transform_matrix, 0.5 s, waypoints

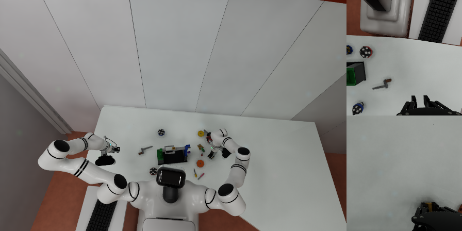R 358 -267 16, -6 -5 -100, -72 69 1, 17. L 268 361 216, 22 -7 -97, -16 98 -10, 20. Camera -161 6 1423, 51 2 -86, 8 -100 3
right matrix: -0.688 -0.723 -0.058 0.358 -0.722 0.691 -0.046 -0.267 0.073 0.010 -0.997 0.016; gripper: 0.017
left matrix: -0.964 -0.156 0.216 0.268 -0.174 0.983 -0.066 0.361 -0.201 -0.101 -0.974 0.216; gripper: 0.020

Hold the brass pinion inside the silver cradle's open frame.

right matrix: -0.690 -0.721 -0.061 0.358 -0.719 0.693 -0.053 -0.269 0.080 0.008 -0.997 0.024; gripper: 0.000
left matrix: -0.955 -0.202 0.220 0.271 -0.225 0.970 -0.088 0.359 -0.195 -0.134 -0.972 0.214; gripper: 0.056
